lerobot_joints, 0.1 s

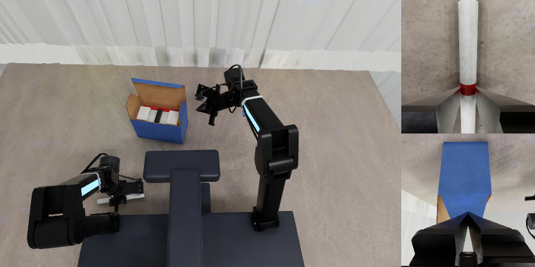R joints 10 112 91 -45 -45 -57, 416 -46 215, 16 74 -65, -98 20 0, 0. L joints 3 78 19 -31 0 87, 140 263 17, -1 1 -100, 99 13 -1, 18. Camera -97 -32 945, 49 -2 -87, -2 -100 1
{"right_j1.pos": 10.0, "right_j2.pos": 112.1, "right_j3.pos": 90.7, "right_j4.pos": -44.5, "right_j5.pos": -45.4, "right_j6.pos": -57.4, "right_grip.pos": 0, "left_j1.pos": 3.0, "left_j2.pos": 78.4, "left_j3.pos": 18.8, "left_j4.pos": -31.0, "left_j5.pos": -0.2, "left_j6.pos": 87.3, "left_grip.pos": 21}

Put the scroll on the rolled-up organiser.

{"right_j1.pos": 10.0, "right_j2.pos": 112.1, "right_j3.pos": 90.7, "right_j4.pos": -44.5, "right_j5.pos": -45.4, "right_j6.pos": -57.4, "right_grip.pos": 0, "left_j1.pos": 2.9, "left_j2.pos": 77.6, "left_j3.pos": 19.0, "left_j4.pos": -31.5, "left_j5.pos": -0.2, "left_j6.pos": 87.2, "left_grip.pos": 0}
